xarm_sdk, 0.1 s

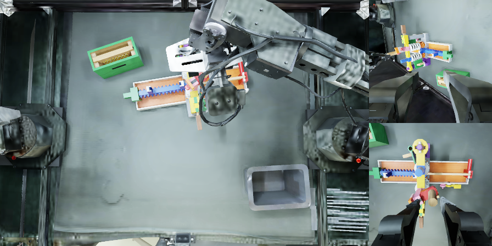R 151 -47 245, 1 1 -100, 19 -98 -1, 32. L 30 303 327, 4 -69 -73, -8 72 -69, 35. Camera -5 -7 717, 7 1 -100, 1 -100 0
right.set_servo_cartesian([151.4, -47.0, 245.3, -179.5, -0.4, 10.9])
right.set_gripper_position(425)
left.set_servo_cartesian([30.1, 302.6, 327.0, -136.6, -1.2, -175.0])
left.set_gripper_position(462)

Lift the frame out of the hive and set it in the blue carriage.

right.set_servo_cartesian([137.3, -58.9, 276.2, -177.7, -1.2, 11.9])
right.set_gripper_position(427)
left.set_servo_cartesian([37.0, 285.3, 317.3, -140.2, -5.7, -170.6])
left.set_gripper_position(467)
